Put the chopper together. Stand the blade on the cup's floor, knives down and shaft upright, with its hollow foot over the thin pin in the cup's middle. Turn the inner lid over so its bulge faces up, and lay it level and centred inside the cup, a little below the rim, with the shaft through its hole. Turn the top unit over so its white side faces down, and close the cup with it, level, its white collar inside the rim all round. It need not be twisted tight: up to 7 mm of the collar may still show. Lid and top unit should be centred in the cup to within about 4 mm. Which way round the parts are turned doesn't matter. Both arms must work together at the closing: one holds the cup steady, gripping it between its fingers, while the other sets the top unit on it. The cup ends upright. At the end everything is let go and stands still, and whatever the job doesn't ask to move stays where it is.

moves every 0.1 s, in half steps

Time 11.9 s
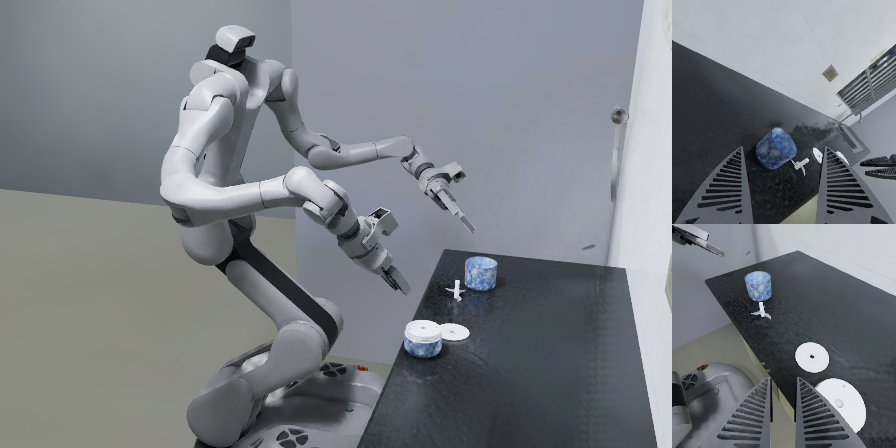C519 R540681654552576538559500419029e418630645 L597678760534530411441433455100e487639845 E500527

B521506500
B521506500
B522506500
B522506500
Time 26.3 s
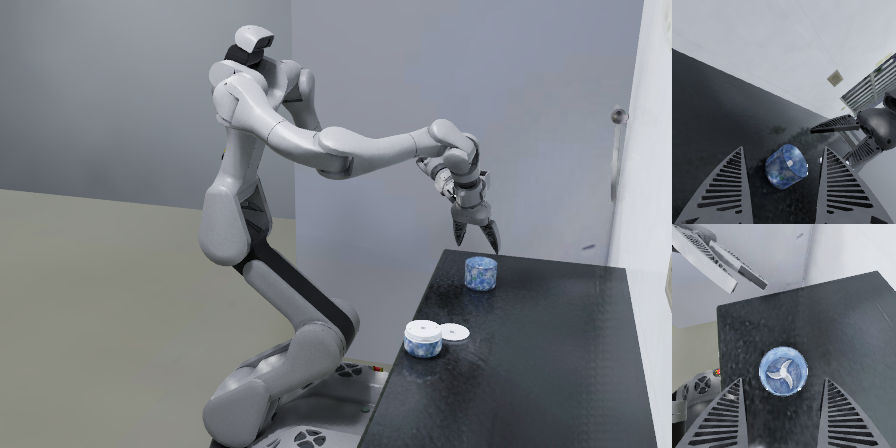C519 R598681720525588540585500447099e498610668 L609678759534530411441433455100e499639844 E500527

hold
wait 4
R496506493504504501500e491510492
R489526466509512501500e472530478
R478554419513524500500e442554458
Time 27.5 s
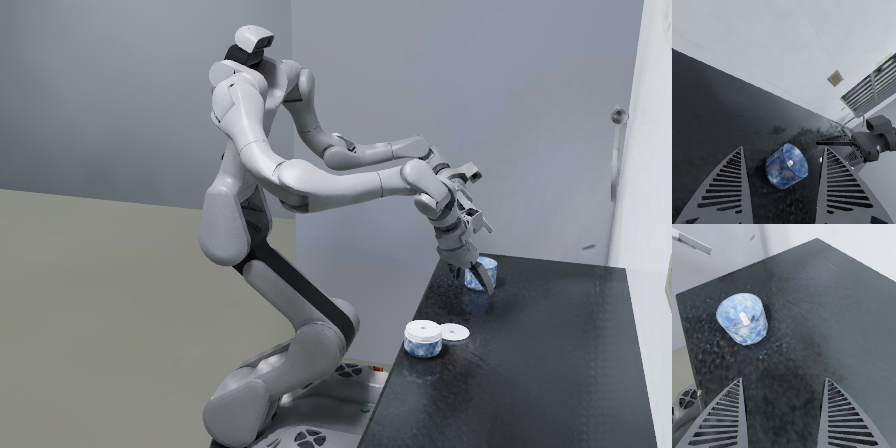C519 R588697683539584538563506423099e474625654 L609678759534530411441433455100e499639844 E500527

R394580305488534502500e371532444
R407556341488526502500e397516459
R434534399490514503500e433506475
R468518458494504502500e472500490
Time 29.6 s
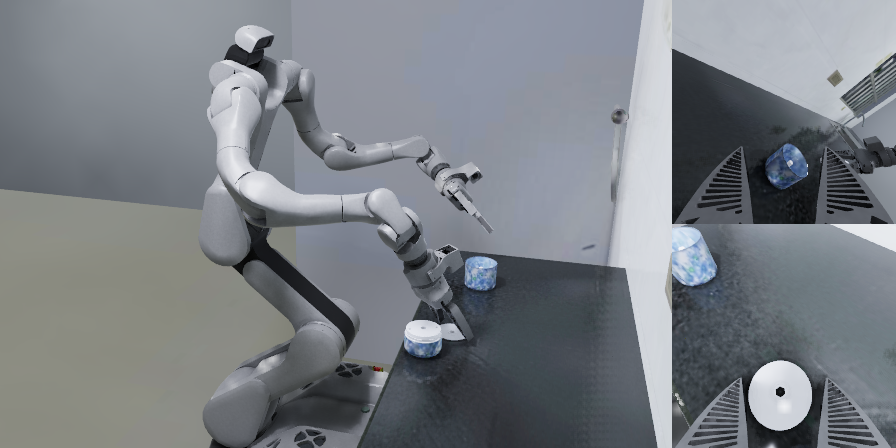C519 R574709655544586526550500413099e456629647 L609678759534530411441433455100e500639844 E500527

R497512505
R496510506
R495508504
R497506503
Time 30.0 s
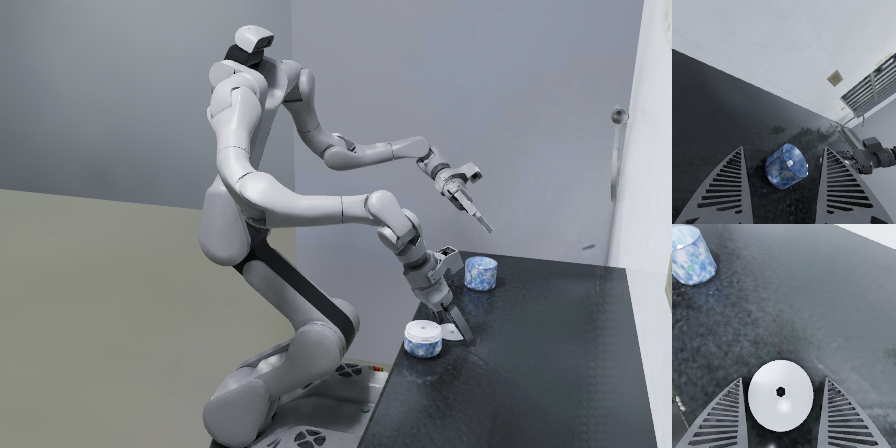C519 R574710655544586526550501413099e456630648 L609678759534530411441433455100e500639844 E500527

R497504505
R497504505
R497504505
R497502503
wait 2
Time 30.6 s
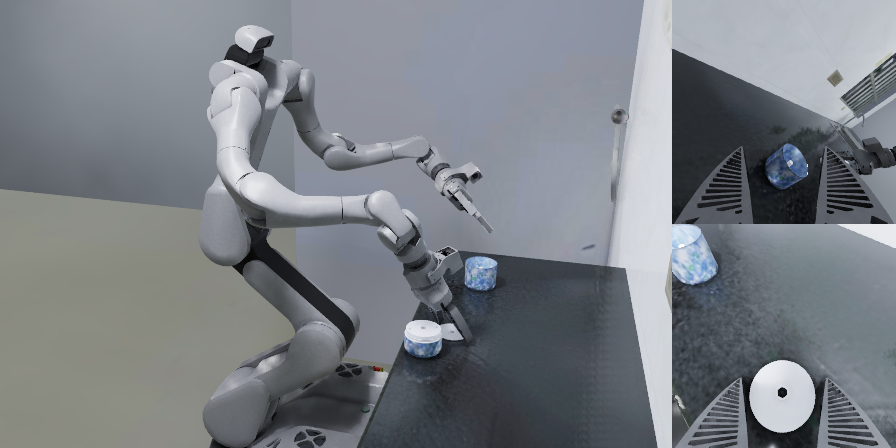C519 R574710655544586526550501413099e456630648 L609678759534530411441433455100e500639844 E500527

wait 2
R498502501500500500495
R500502500500500500495
R499500498500500500492
R500500500500500500492
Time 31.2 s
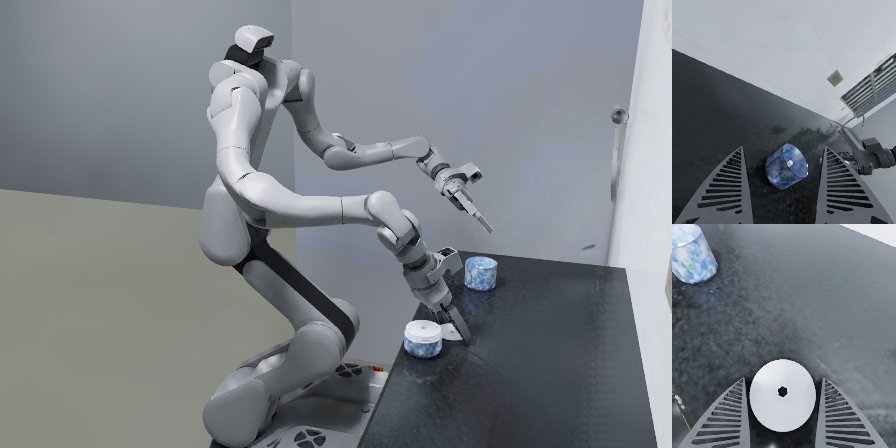C519 R573711655544586526550501413090e456630648 L609678759534530411441433455100e500639844 E500527

R500500500500500500492
R500500500500500500492
R500500500500500500492
R500500500500500500492
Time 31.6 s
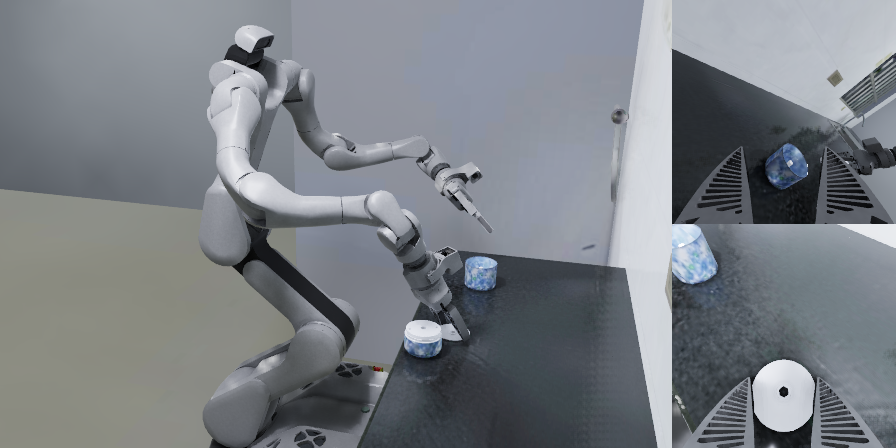C519 R573710655544586526550501413079e456630648 L609678759534530411441433455100e500639844 E500527

R500502500500500500492
R500502500500500500495
R500476500500500500495
R501452502500500500506
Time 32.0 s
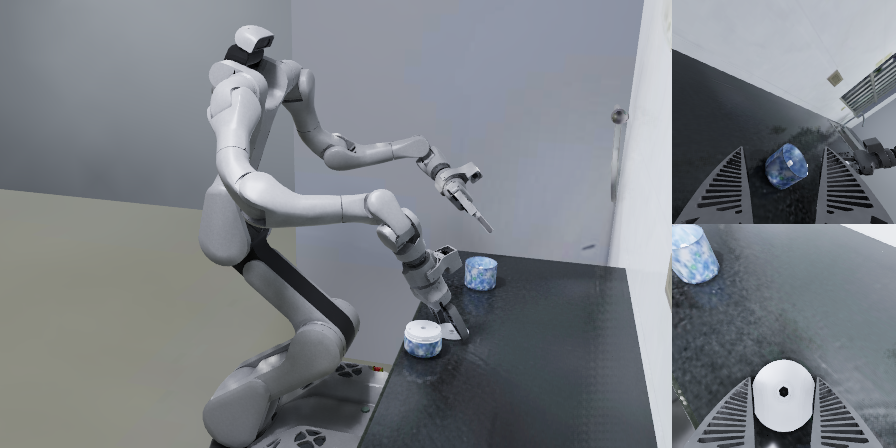C519 R573709656544586526550501413078e455629647 L609678759534530411441433455100e500639844 E500527

R510422512510500493500
R517406520520500485500
R515420527527500481500
R513434534531500480500
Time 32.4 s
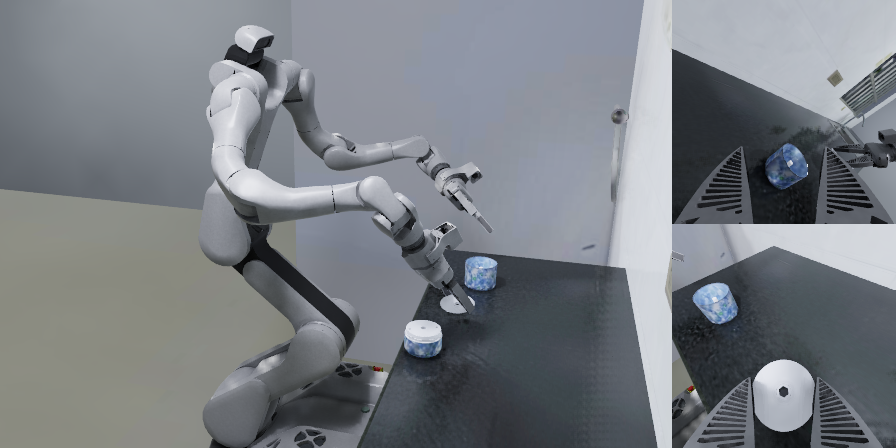C519 R576691660552576538550509414078e452628645 L609678759534530411441433455100e500639844 E500527

R512444536534500481500
R513444534534500481500
R515442535533500479500
R514440537533500479500
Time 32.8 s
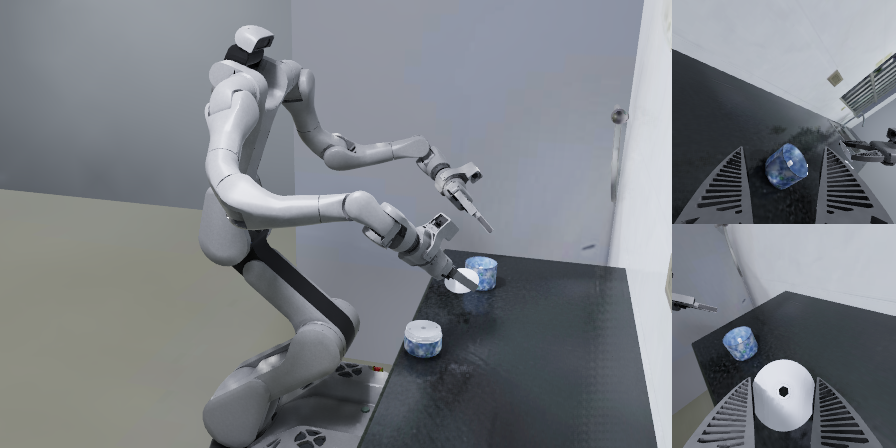C519 R579678667562557554552522418078e448631646 L609678759534530411441433455100e500639844 E500527

R515442539533500479500
R516440537533500479500
R516438537533500479500
R518436536533500479500
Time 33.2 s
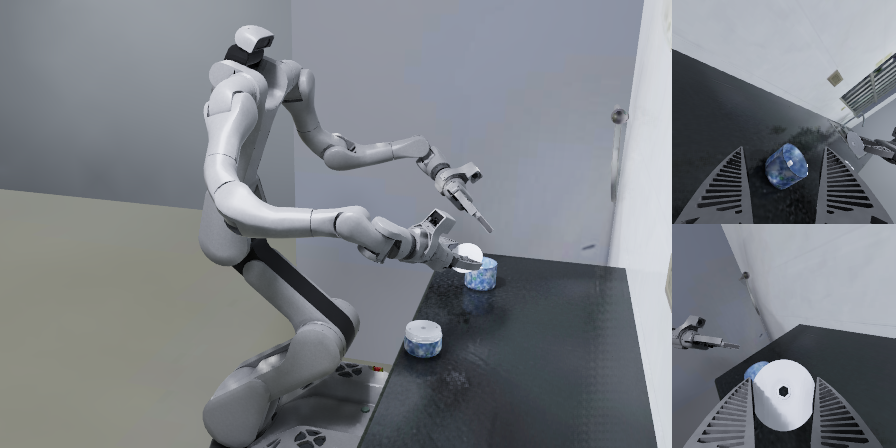C519 R582665674568534565556532424078e446635650 L609678759534530411441433455100e500639844 E500527

R518436538535502478500
R520434536535502478500
R518434536535500478500
R517432534533500477500
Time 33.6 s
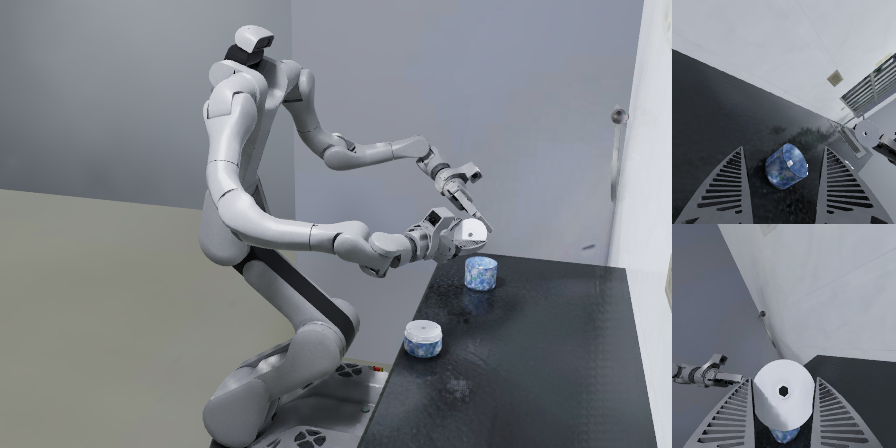C519 R585653682571508570561541433078e448641657 L609678759534530411441433455100e500639844 E500527

R519434532533502479500
R516436531531502480500
R514450523524502484500
R509462516517502488500
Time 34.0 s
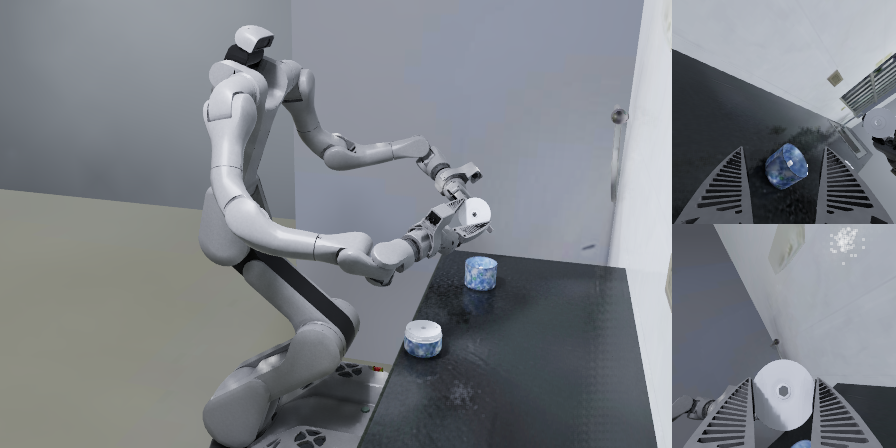C519 R588642687572486569566546440078e451645664 L609678759534530411441433455100e500639844 E500527

R506478506508500493500
R502490499
R503494497
R502494499
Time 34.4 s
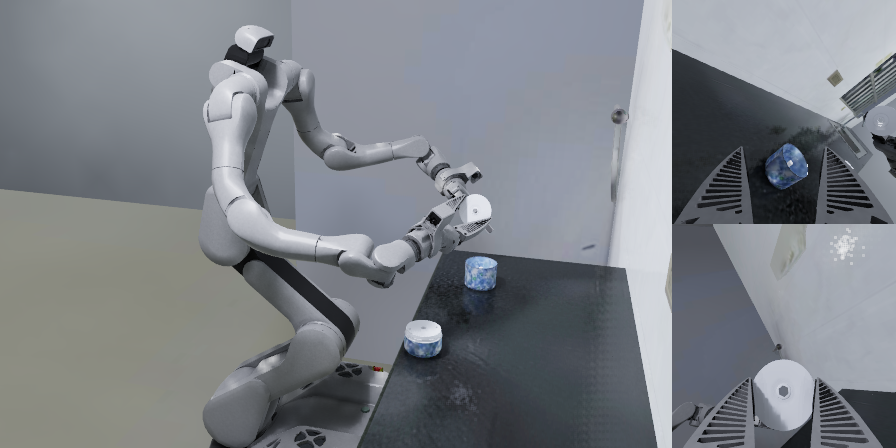C519 R588641687571483568567546441078e452645666 L609678759534530411441433455100e500639844 E500527

R502494499
R502496499
R502496499
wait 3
L498498486494502502500e505500496
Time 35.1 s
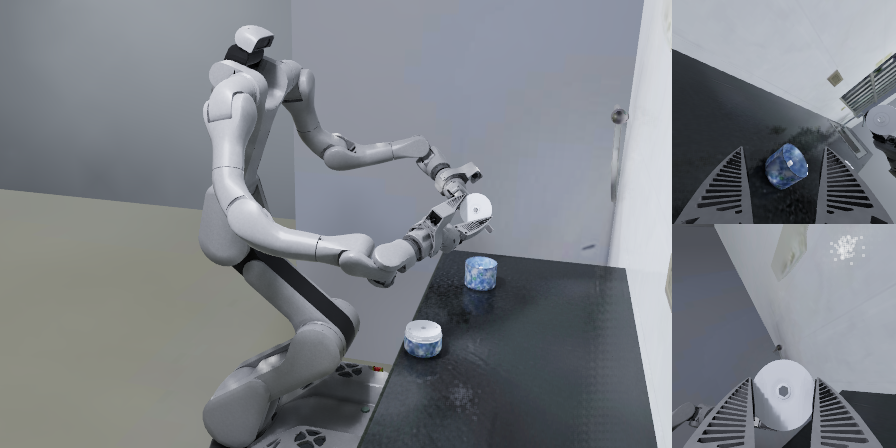C519 R588640687571483568567545441078e452645666 L609678759534530411441433455100e500639843 E500527

L487490445482504510500e515502482
L475476395465508522500e528506464
L466460355452512532500e541506445
L462440334443514539500e550504432
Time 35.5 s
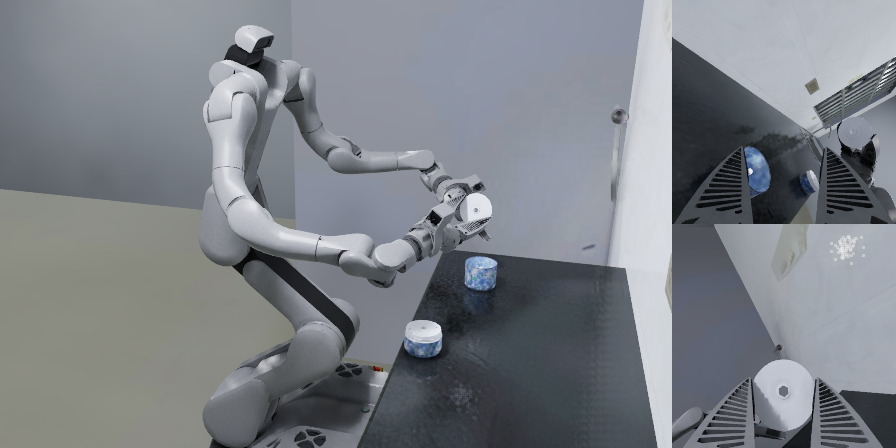C519 R588640687571483568567545441078e452645666 L602672737524510403452415479100e506639836 E500527

L459420326440514542500e553500422
L461410332441514546500e554494418
L467408349448516546500e553486416
L473412370455514542500e550480419
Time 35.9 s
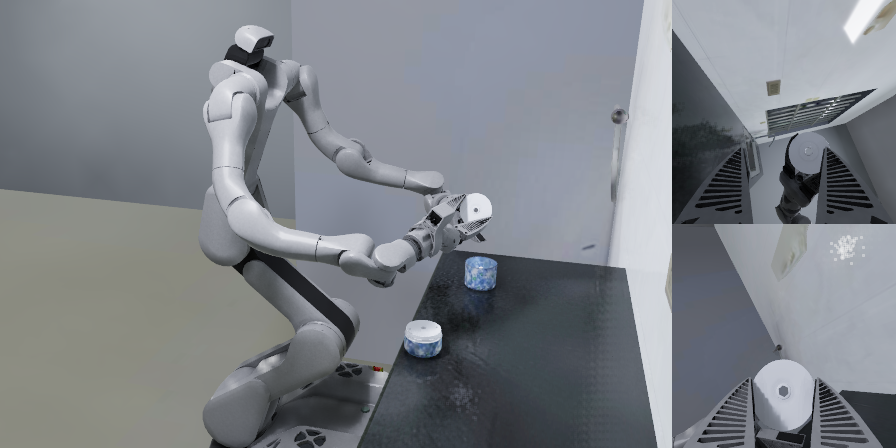C519 R588640687571483568567545441078e452645666 L594655705516478404482404519100e515638821 E500527

L479416393461512536500e541480430
L486444423473510527500e531482446
L494462454485506518500e521486466
L497478478494502506500e508494487
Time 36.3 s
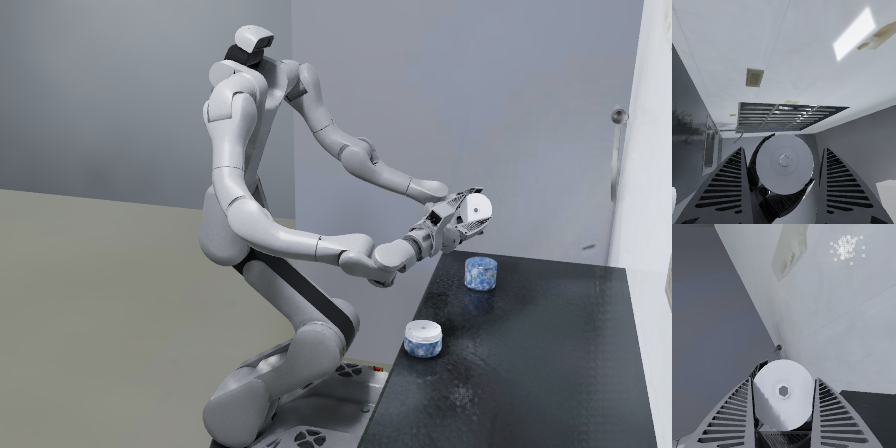C519 R588640687571483568567545441078e452645666 L591645691516465408499407536100e521635811 E500527

L499498496
hold
hold
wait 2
L498496494
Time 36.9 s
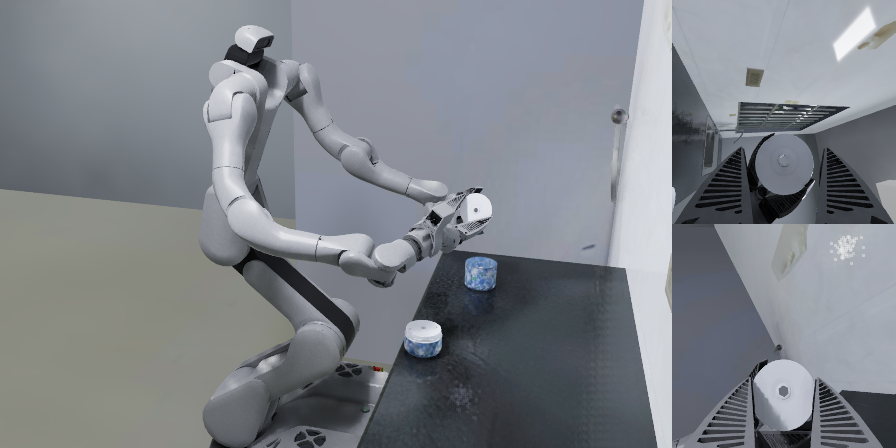C519 R588640687571483568567545441078e452645666 L591645691516465408499406535100e521635811 E500527

L496494489
L496492489
L497494490
L496494493
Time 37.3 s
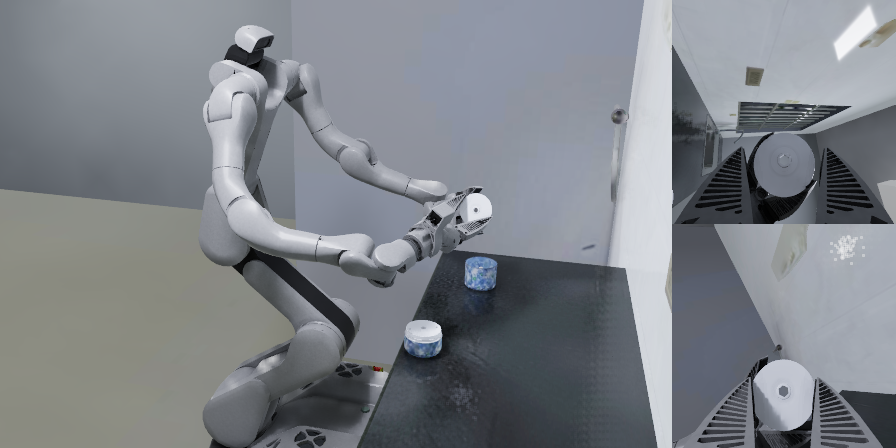C519 R588640687571483568567545441078e452645666 L591644689516465408499406535100e520636810 E500527

L496496493
L493496492
L495496491
L497496497e504498501
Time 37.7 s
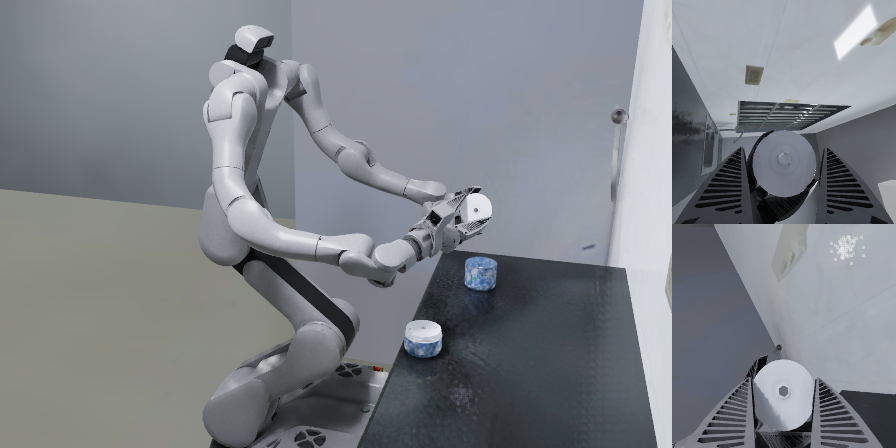C519 R588640687571483568567545441078e452645666 L589643687516465408499407536100e519637810 E500527

hold
L503504503500500500495
L503502501498500501495
L502502499500500500492
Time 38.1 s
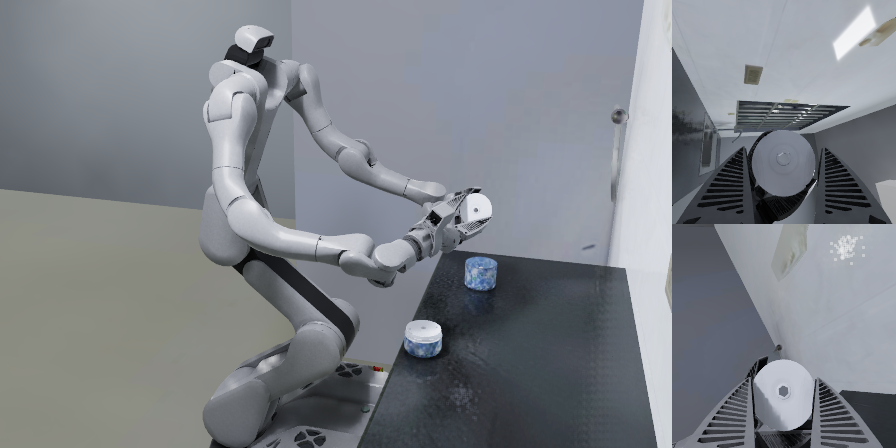C519 R588640687571483568567545441078e452645666 L589644688516464408499407536094e519636810 E500527

L501498497500500500492
L500498500500500500492
L500498500498500501492
L500500500500500500492
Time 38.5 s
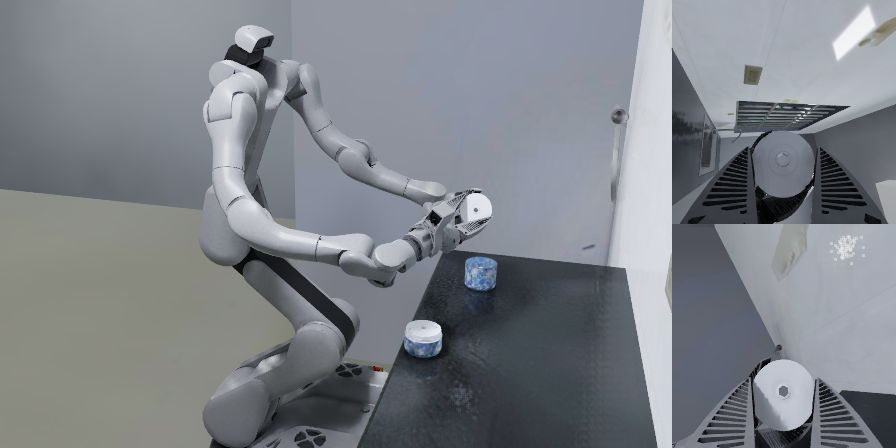C519 R588640687571483568567545441078e452645666 L590643687516464408499407536082e519636810 E500527

L500502500500500500492
L500500500500500500492
L500500500500500500495
L500500500500500500495
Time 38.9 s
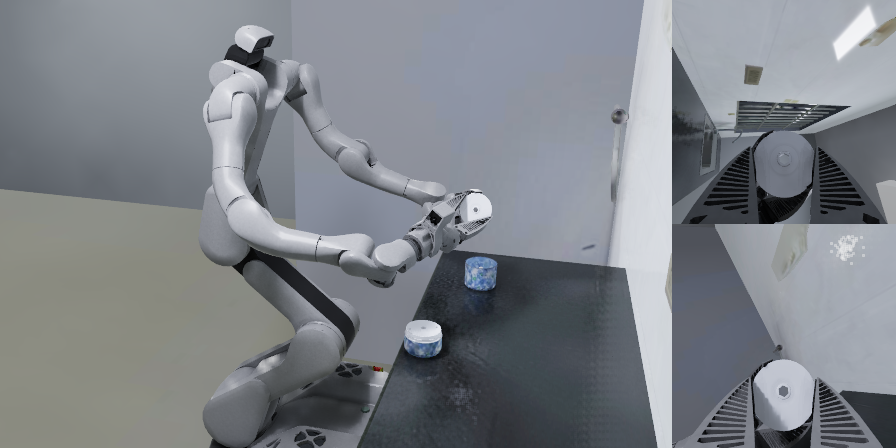C519 R588640687571483568567545441078e452645666 L590643687516464408499407536079e519636810 E500527

R500502500500502500531 L500500500500500500506
R500502500500502500531
R489488487502500499519
R484476469
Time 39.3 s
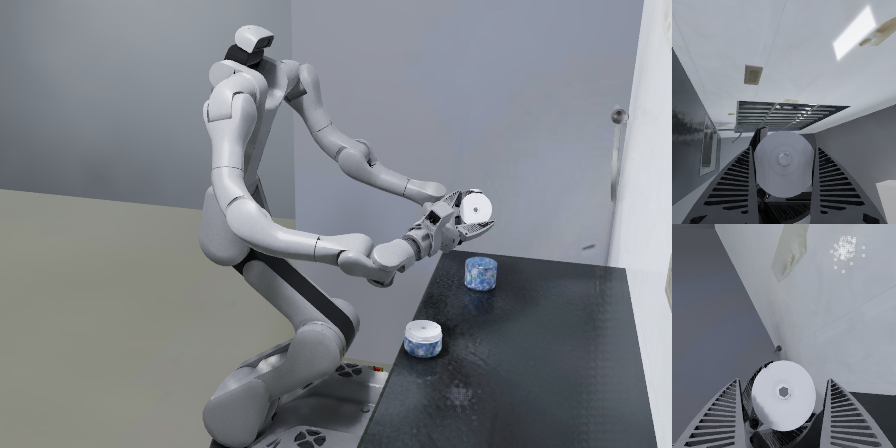C519 R587639686571482568567545441107e451645665 L590643687516464408499407536079e519636810 E500527

R479476467
R478480471
R487488485
R494496496
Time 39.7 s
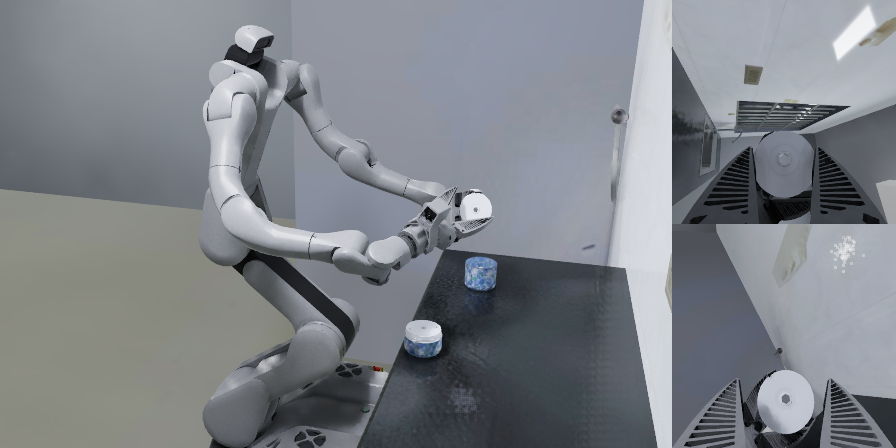C519 R585636682571482568567545441107e449644662 L590643687516464408499407536079e519636810 E500527

Re493496492
Re493496492
hold
hold
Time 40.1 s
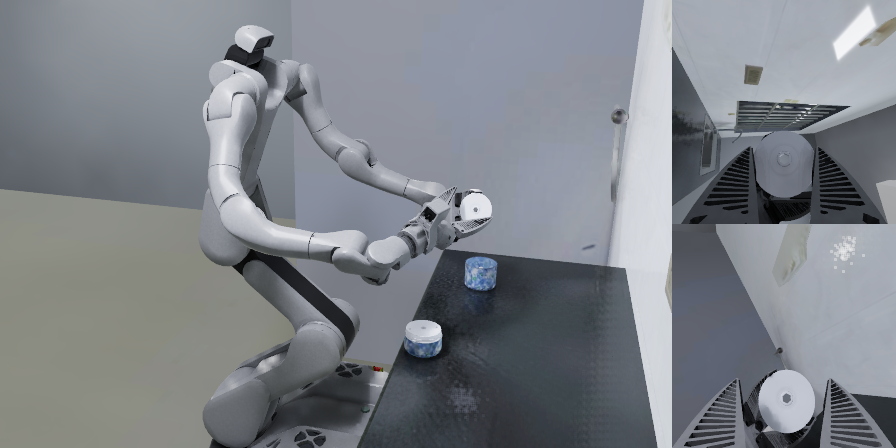C519 R584636682571483568567546442107e449643662 L590643687516464408499407536079e519636810 E500527

hold
hold
hold
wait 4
L494504496504502494500e505496503
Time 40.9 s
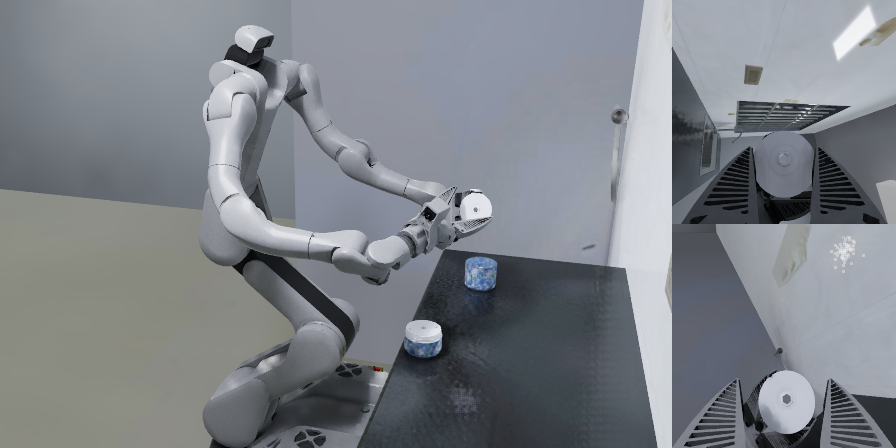C519 R584635681571482568567546441107e448643661 L589644687516465408499407536079e520636811 E500527

L483518487521508479500e516486512
L473540481542514455500e531470524
L474566491558520433500e543452537
L488594514570524417500e550438545
